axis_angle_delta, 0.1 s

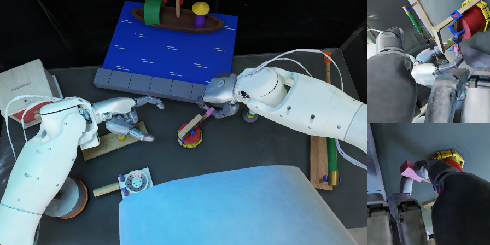R 481 -72 62, -7 11 -99, -79 -61 -1, 10, tips -37 -87 193, -36 -103 193, -20 -77 98, -1 -80 91, 17 -86 81. L 426 103 134, -42 -72 -56, 91 -29 -30, 93, tips -63 48 198, -64 156 196, -20 75 101, 1 78 94, 18 84 83. Camera 173 44 791, 36 -4 -93, -11 -99 0

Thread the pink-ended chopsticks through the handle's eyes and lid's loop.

right position: -0.3 0.4 0.0; rotation: 0.13 0.84 -0.52 0.1; gripper: 0.0; index: 0.0 0.0 0.0; middle: 0.0 0.0 0.0
left position: 0.0 0.0 0.0; rotation: 0.57 0.78 -0.24 0.1; gripper: 9.5; thumb: 0.0 0.1 0.0; index: 0.0 0.0 0.0
